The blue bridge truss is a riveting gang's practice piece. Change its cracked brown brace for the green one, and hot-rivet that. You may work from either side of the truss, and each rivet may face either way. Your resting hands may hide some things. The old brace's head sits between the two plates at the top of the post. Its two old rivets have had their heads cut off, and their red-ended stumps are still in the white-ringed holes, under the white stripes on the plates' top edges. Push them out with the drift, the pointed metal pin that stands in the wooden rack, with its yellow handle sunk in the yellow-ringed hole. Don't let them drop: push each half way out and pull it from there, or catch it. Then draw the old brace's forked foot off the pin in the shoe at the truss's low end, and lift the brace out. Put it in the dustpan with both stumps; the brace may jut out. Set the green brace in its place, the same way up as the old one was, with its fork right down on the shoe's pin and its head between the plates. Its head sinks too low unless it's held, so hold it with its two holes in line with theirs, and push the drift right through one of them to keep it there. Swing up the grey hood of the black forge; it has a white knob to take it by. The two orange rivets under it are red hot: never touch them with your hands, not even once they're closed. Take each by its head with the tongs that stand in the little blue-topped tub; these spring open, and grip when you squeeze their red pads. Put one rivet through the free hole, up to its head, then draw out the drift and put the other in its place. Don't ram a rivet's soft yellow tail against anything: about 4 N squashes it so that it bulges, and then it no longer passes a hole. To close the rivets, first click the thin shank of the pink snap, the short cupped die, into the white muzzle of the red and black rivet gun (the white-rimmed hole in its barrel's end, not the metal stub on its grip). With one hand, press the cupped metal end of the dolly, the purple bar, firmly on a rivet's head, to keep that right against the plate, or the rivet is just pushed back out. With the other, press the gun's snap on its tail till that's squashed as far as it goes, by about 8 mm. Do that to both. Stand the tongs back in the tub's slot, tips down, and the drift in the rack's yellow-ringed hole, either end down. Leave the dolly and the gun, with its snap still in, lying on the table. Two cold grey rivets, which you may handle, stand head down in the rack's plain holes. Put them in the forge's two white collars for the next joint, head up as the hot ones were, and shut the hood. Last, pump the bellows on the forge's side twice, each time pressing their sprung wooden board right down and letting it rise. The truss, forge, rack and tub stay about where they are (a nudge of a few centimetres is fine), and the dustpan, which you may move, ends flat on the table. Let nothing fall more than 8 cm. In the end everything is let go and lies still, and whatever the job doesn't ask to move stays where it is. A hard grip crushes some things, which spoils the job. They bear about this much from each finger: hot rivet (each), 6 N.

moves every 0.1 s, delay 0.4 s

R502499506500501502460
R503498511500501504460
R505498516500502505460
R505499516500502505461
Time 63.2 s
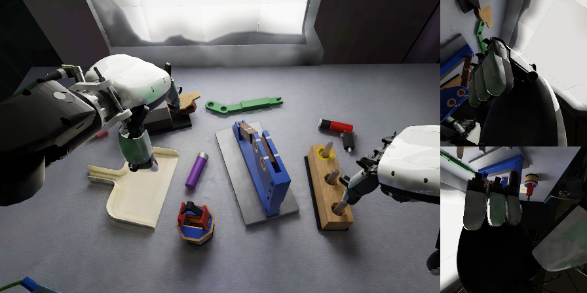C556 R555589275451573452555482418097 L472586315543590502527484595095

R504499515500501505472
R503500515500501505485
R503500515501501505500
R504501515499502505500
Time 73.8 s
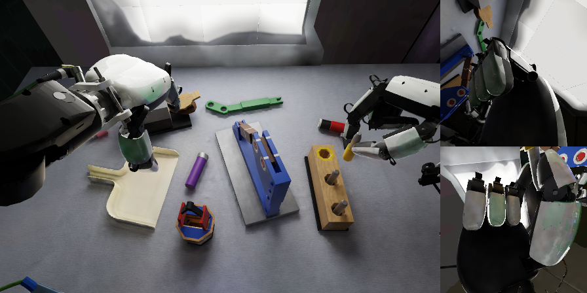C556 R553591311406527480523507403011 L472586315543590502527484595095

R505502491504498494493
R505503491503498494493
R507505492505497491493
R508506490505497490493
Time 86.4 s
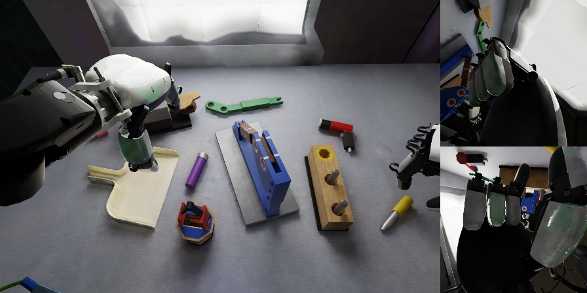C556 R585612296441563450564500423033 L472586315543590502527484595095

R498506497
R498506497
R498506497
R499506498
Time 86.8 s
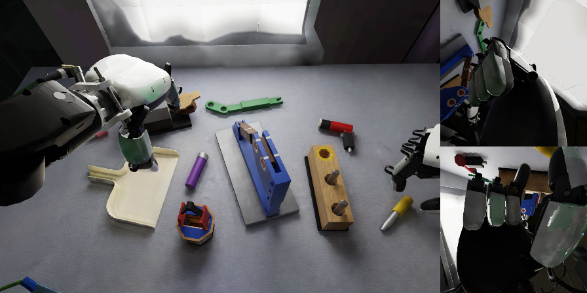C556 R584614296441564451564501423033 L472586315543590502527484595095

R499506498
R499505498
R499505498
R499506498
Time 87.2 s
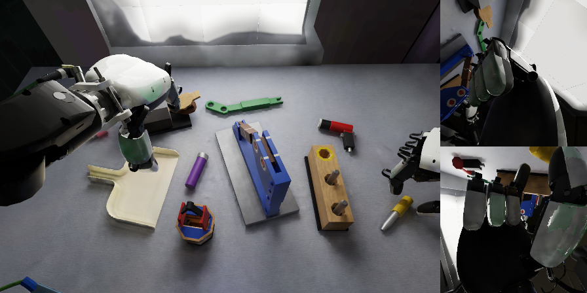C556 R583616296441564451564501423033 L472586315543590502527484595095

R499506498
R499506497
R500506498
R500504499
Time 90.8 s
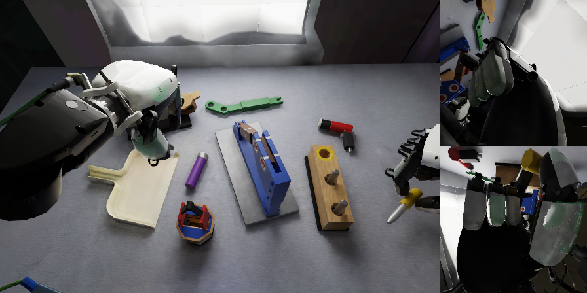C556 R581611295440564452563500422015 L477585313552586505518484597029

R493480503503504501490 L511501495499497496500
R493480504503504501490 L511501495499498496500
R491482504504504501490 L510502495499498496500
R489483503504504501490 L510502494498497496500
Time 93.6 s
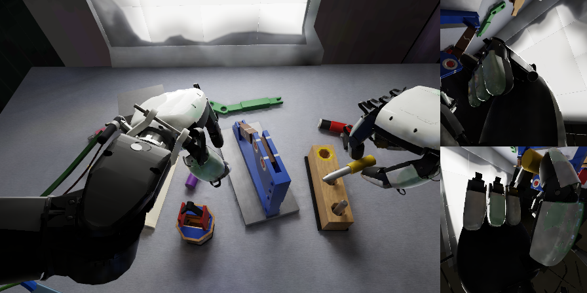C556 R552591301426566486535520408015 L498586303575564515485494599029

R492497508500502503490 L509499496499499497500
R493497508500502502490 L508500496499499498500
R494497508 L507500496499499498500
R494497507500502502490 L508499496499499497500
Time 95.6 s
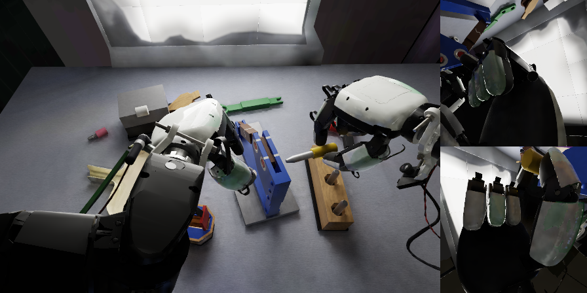C556 R540591308420558488527517405015 L506586300581555521475500597028

R502497503
R502497503
R502497502
R502498501
R502499501
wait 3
R499499499 L501502501
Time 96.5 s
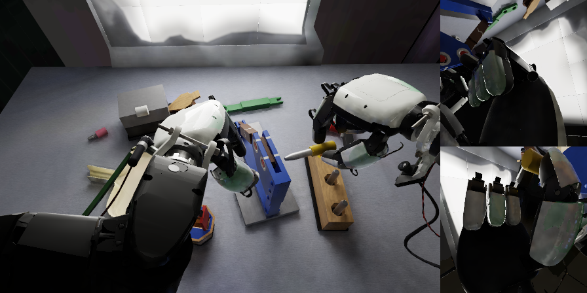C556 R539590309419558489526517405015 L507586299581555521475500597028

R497499499500501500490 L502503502
R495499498 L503504502
R492499497 L503505502
R492499496 L503505502
R492499497499500501490 L502505501
R492499497 L502505501
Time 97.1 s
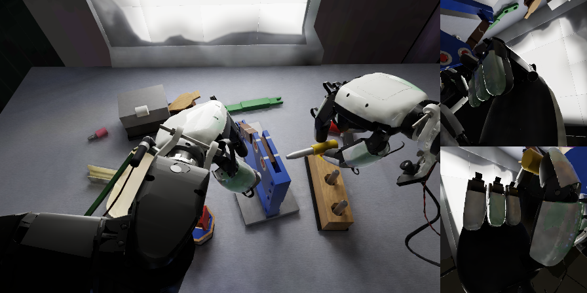C556 R540590309420559490525518405015 L508586299581555520476500597028

R491500497 L502506501
R492501496 L502505501
R492500496 L503505501
R492500497 L503505501
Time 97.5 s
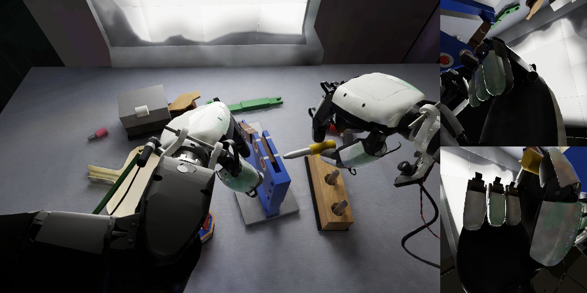C556 R539590309420559491524518405015 L509588299581555520476501597028

R492500497 L503505501
R492500497 L503505501
R491500497 L503505502
R492500497 L503505501
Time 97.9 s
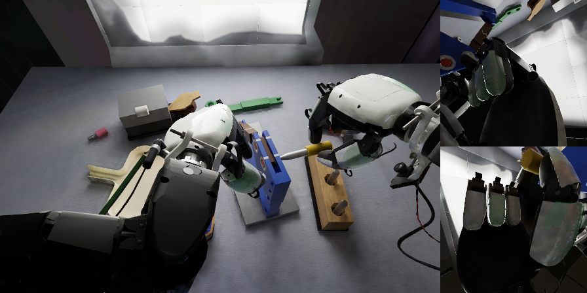C556 R537590308420559491524517404015 L510589300581555520475500597028

R491500496 L501504501
R491500496 L500503500
R490500496
R491500496
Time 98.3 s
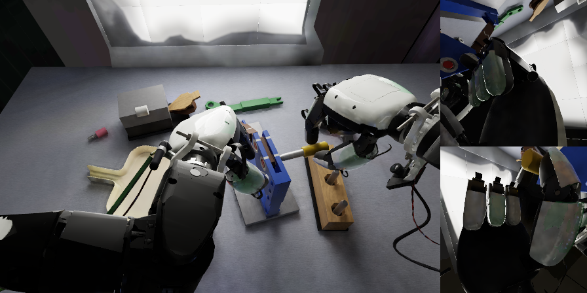C556 R536590308420559491524517404015 L511590300581555520475501597028

R491500496
R491500496
R491500496
R491500496
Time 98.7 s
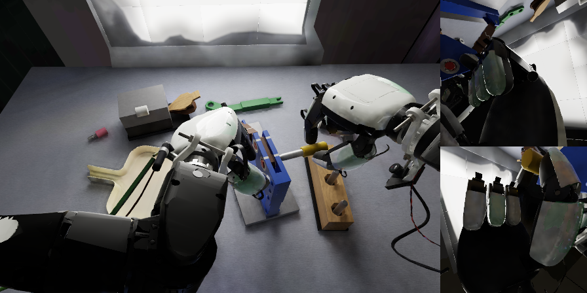C556 R536590308420560492523518404015 L511591300581555520476501597028

R492500496
R496500497
R503501501
R504500502
R504500502
R504500501
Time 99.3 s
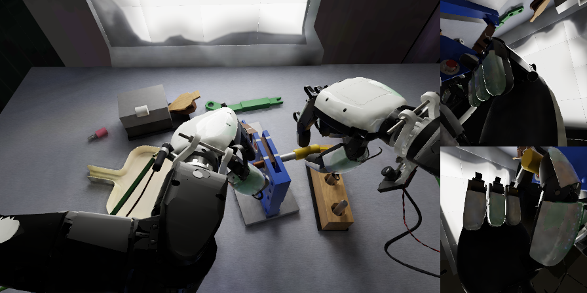C556 R532590307419558489525517405015 L511591300581555520476500597028

R503500501
hold
hold
hold
L501502501
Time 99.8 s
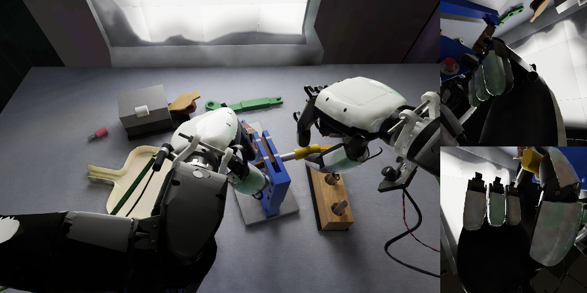C556 R532589307419558490524517405015 L511591300581555520476500597028

L501503502
L501503501
hold
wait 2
L501500500500500499473
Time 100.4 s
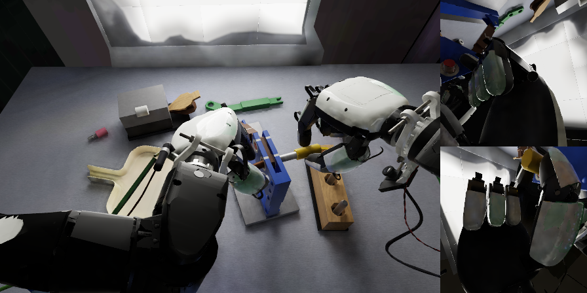C556 R533589307419558490524517405015 L511592301581555521475500597028

L501499500500500499473
L501500500500500500484
L500500500500500500493
L501499500500500500493
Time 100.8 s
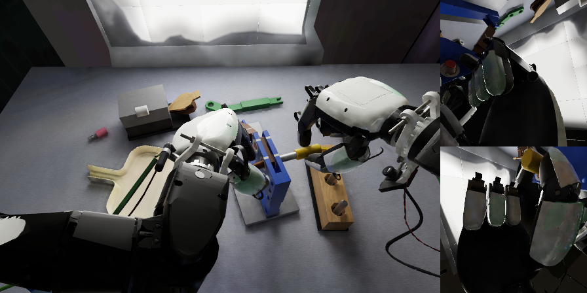C556 R533589307419558490524517405015 L511592300581555521475500597023

L500499500500500500493
L501499500
L500500500
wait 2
R505500502 L495500499
R511500503 L489500497
R514500505500501499490 L486500497
R516499505 L484499497499499500493
R515497504 L483498498
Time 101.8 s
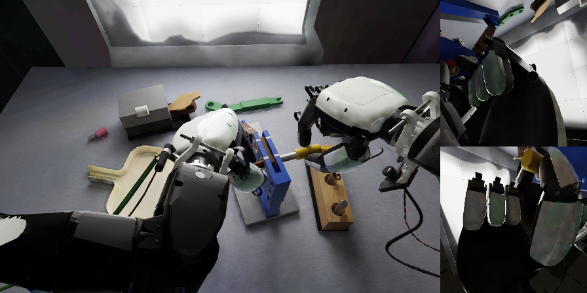C556 R533589307419558490524517405015 L511592301581554521475500597010

R515497504 L481497499
R516497505501500498490 L480497499500498500493
R516496505 L480497499
R511497504 L485498499500498501493
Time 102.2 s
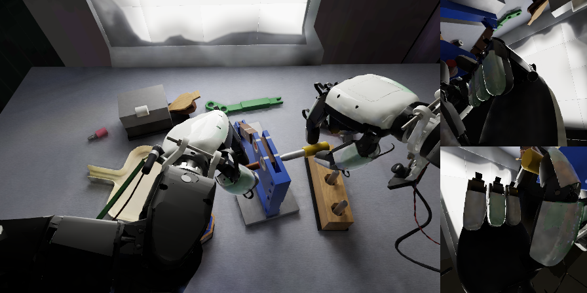C556 R537589308419558490524517405015 L508592299582554520475501597010

R508497503 L485498500
R505497501 L485496500499498500493
R505497501 L482496500
R505496501500500499490 L481495500
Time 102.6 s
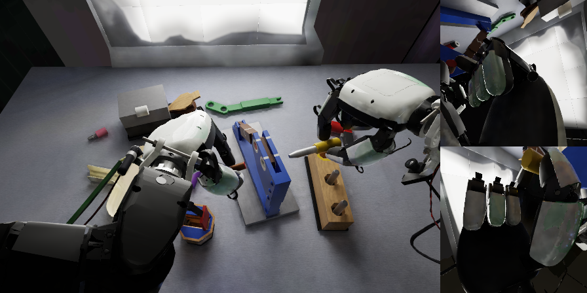C556 R541588309420559490525517405015 L502590299582554521474501596010

R504496501 L480496500500498501493
R504495502 L479496500
R504496502 L480495500
R503497501 L485497500
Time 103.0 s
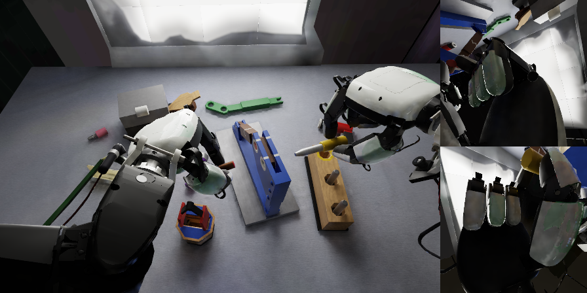C556 R543587309420559490525517405015 L498589299582554522473502596010

R501498501 L485498501500498502493
R500499501499500500490 L484499500
R500500500 L482499500500499502493
R500500501499501501490 L480500501
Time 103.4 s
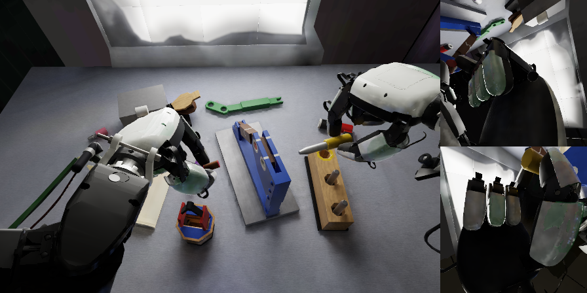C556 R545586309421560489525517405015 L492588298581554523471503596010

R501501501 L480499502500499503493
R501502500498501501490 L480500501
L480499501
L485500500500500502493
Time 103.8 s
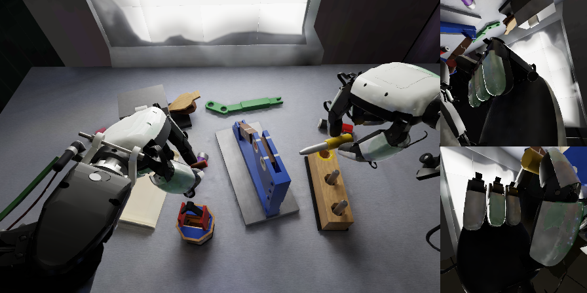C556 R545586309421560489526516405015 L487587298580555523470502595010

R498502500498501501490 L485503501500500503493
R497504501498501502490 L486505502499500503493
R496505502498501502490 L484507502498500504493
R496506501497501501490 L482507503499500504493
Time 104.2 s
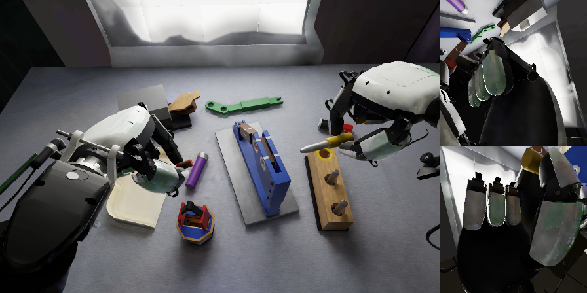C556 R545586310420559489524516404015 L481587299579557524470502595010

R495505501497502502490 L482507503499500503493
R495505502498501502490 L481507503499500504493
R495505502498501502490 L481507503499500504493
R496504501 L485505503499499503493
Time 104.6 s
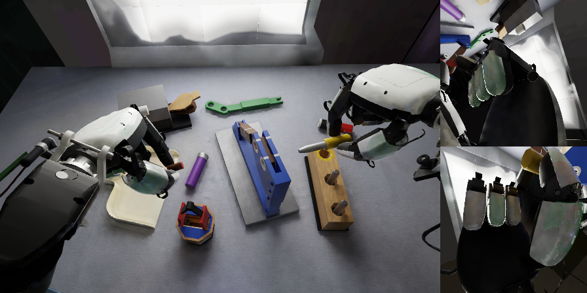C556 R545587310419557489522513403015 L477589299577560522471502596010

R495503503 L487508501498499503493
R494502504500500500490 L488510501498500502493
R493502505501499500490 L487512500497500503493
R492501505 L486512500497500504493
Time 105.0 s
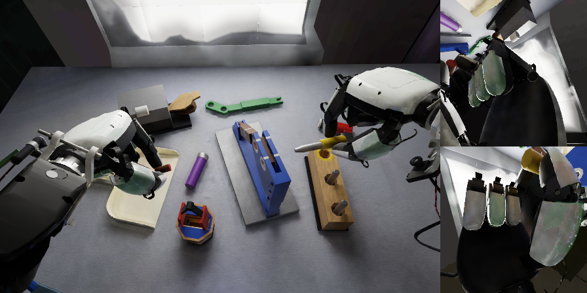C556 R543589311417555489520511403015 L472592300575563520472503596010

R493501506502499499490 L487511501498500503493
R493501507 L487512501497500502493
R492501506 L487513500497500503493
R493500504 L491509500
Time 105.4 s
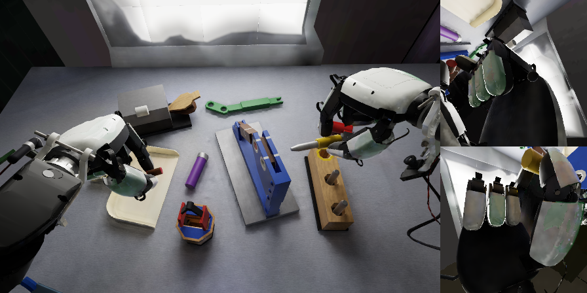C556 R542590312418556490520512403015 L467595300573566519471504596010

R494500503501499500490 L492509499498500502493
R495500503 L491511499497500502493
R495500503502499499490 L489513498497500502493
R495499504 L489513499497500502493
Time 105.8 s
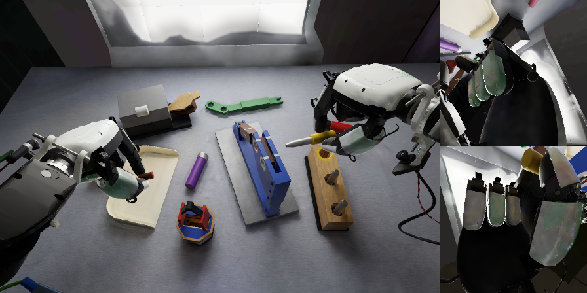C556 R540590315418557490521513403015 L463599300571569517471507595010

R495499504501499500490 L489514498497500502493
R495499504501499500490 L489513498497500502493
R496500503 L489513498497500503493
R496500502501499500490 L491510499497500502493
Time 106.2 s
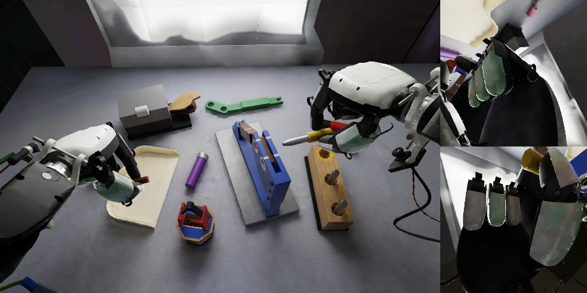C556 R539590316419558491522515404015 L460602300569570515470509595010

R496500501 L494509499
R498500500 L494510499498499501493
L494511498
L496510498
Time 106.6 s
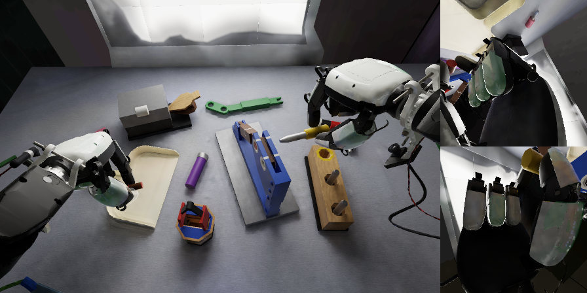C556 R539590317420559491522516404015 L456606300568572513470511595010

L496509498498500501493
L495508499
L496507500
L496507499
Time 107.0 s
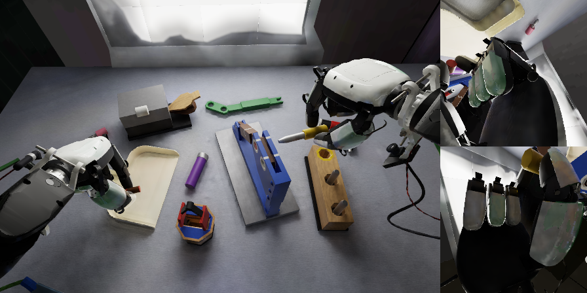C556 R538590317420559491523517404015 L454610299567573512469513594010

L497507499499500501493
L497506499
L498505499
L498505499
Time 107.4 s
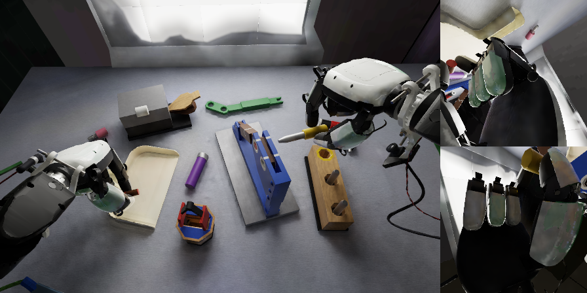C556 R538590317420559491523517404015 L453612299567574511469514594010

L498506500
L499506500
L499506500
L499506500
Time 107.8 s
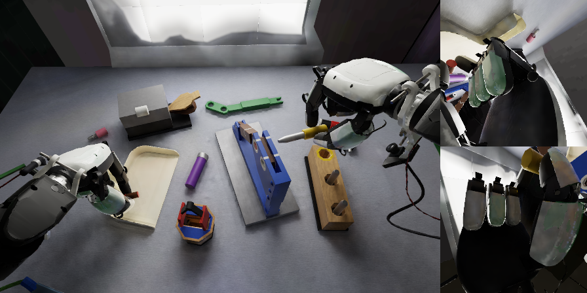C556 R538590317420559491523517404015 L452614299566574510469515594010

L499506500
L499506500
L499505500
L499503499
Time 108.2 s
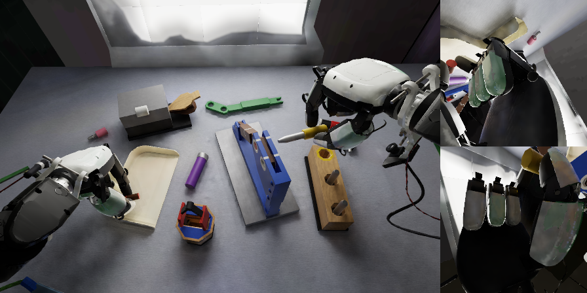C556 R538590317420559491523517404015 L452616299566574510469515594010

hold
hold
hold
hold
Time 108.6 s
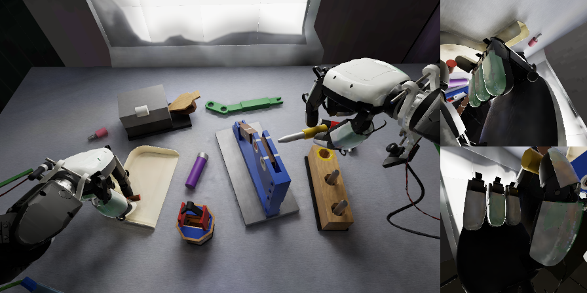C556 R538590317420559491523517404015 L452618299566574510469515594010

L500500500499500501519
L500500500499500501519
L501499501500500499512
L501499501500500499509
L499500500500500501507
L499500500500500501506
